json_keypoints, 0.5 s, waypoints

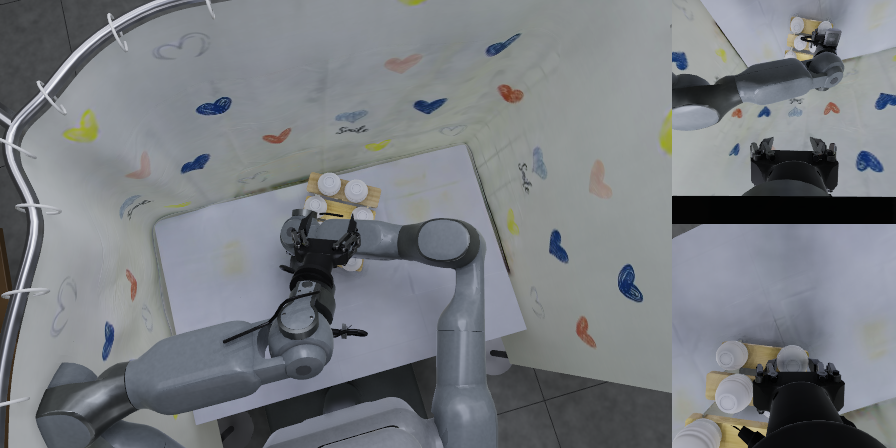R 471 -29 88, 1 -1 -100, 35 93 0, 61. L 445 -96 615, 69 -37 -63, 36 92 -16, 76. Camera 245 -47 1587, 19 -5 -98, -27 -96 0
{"right": {"points": [469.7, -28.0, 208.3, 456.8, -67.0, 88.5, 485.6, 8.9, 88.2]}, "left": {"points": [362.7, -51.6, 689.7, 462.1, -52.0, 607.1, 428.1, -140.2, 622.1]}}

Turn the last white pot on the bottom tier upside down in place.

{"right": {"points": [474.7, -29.3, 196.4, 463.8, -63.3, 76.6, 488.5, 2.7, 76.3]}, "left": {"points": [362.9, -51.6, 689.8, 462.4, -51.6, 607.2, 428.2, -140.5, 622.4]}}
